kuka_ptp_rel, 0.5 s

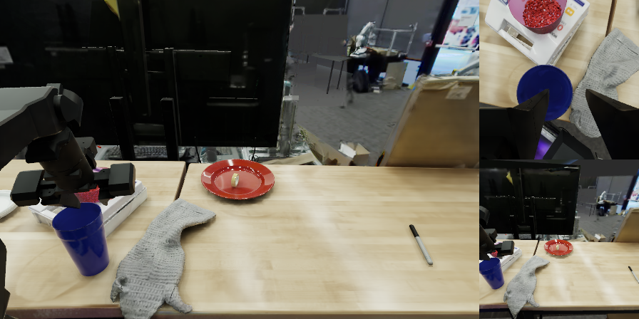R joints 38 69 67 -64 0 3, 211 166 181, 32 24 -92, 58 -82 -1, 46. Camera -61 -246 510, 82 30 -48, 36 -93 3

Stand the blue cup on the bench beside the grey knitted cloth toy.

PTP_REL {A1 -0.71, A2 -1.02, A3 -3.76, A4 2.83, A5 0.07, A6 -0.46}
GRIP(40.7)
